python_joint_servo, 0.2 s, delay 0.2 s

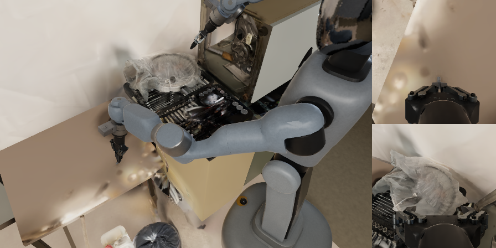R joints -108 -54 66 91 147 -28 24, 656 -213 224, 54 9 -84, 14 -99 -1, 103. L joints -5 -64 38 -34 -144 -5 -76, 637 400 -85, 3 25 -97, 100 -10 0, 6. Camera -38 734 941, 42 -52 -75, -78 -62 -1
right.servo_j([-1.893, -0.949, 1.145, 1.580, 2.565, -0.488, 0.418])
right.gripper.move(0.103)
left.servo_j([-0.086, -1.114, 0.657, -0.599, -2.516, -0.086, -1.334])
left.gripper.move(0.006)

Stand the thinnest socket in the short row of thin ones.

left.servo_j([-0.075, -1.056, 0.677, -0.704, -2.507, 0.024, -1.322])
left.gripper.move(0.000)
